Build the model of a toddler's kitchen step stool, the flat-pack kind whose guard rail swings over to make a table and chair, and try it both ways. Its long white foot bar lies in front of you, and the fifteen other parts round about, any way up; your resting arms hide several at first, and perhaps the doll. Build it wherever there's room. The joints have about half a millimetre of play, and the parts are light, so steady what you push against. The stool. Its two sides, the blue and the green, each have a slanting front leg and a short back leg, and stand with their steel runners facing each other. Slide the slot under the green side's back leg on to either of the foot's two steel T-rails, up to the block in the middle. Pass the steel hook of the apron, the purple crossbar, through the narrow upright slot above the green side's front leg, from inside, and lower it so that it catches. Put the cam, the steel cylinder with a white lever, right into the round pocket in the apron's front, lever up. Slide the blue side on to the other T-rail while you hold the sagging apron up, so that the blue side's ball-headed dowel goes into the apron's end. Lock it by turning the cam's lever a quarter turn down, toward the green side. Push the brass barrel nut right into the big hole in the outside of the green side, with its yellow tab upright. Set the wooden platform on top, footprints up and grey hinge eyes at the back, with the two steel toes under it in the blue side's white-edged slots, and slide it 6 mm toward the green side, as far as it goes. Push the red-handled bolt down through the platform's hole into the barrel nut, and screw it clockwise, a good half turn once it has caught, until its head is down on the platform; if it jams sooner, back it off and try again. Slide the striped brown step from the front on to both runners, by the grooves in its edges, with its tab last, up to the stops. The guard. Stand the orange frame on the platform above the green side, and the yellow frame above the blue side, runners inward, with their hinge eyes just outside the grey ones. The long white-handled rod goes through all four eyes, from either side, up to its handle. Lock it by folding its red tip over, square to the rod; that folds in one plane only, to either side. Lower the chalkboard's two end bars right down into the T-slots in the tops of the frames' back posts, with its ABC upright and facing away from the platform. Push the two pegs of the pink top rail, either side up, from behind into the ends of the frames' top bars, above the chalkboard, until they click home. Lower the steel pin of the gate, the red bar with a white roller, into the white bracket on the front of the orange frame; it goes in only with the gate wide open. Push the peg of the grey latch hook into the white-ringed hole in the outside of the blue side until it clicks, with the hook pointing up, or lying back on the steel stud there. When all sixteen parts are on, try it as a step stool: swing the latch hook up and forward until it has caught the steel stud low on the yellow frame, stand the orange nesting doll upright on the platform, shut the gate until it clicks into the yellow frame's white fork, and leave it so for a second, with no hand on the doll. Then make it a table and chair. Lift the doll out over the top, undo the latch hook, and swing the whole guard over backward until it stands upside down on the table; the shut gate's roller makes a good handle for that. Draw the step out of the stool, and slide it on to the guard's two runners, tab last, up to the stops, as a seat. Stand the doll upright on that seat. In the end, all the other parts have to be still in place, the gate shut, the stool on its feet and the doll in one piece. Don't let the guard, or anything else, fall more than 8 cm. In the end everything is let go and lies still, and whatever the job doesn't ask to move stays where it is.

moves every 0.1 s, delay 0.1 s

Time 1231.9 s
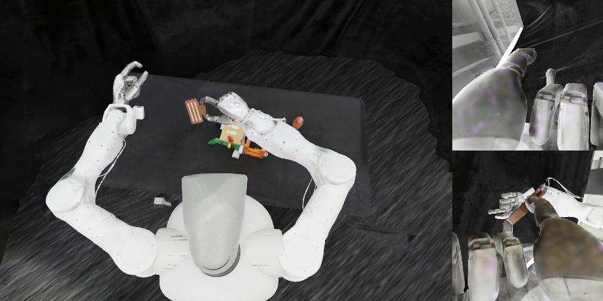C572 R477743372416549523522569432037e582718303 L420726404580485559444518581032e377718283

R511496508500502503490
R511497507499502503490
R511497507499503503490
R511497507500503502490
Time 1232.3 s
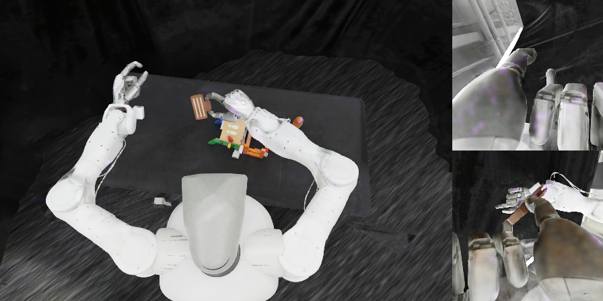C572 R482741375415545525517570430037e584719301 L420726404580485559444518581032e377718283

R512497506500503502490
R513497506499503503490
R512497506499502503490
R512497507500502503490
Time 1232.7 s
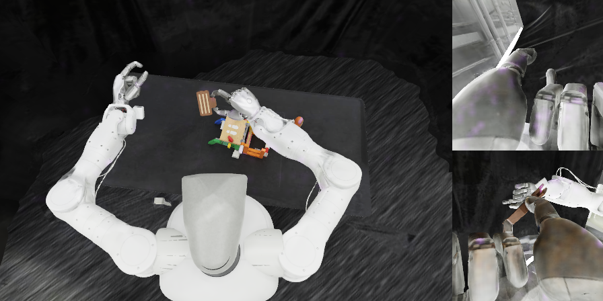C572 R487740378414542529511570429037e586719300 L420726404580485559444518581032e377718283

R513497507500503503490
R513498506500503502490
R511498506500503502490
R511498505499503502490
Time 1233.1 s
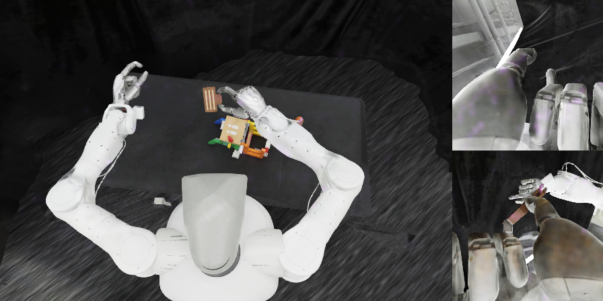C572 R493738381414539532505570429037e588720298 L420726404580485559444518581032e377718283

R513498505499502502490
R514497506500503503490
R513498506500503503490
R513498505500503502490
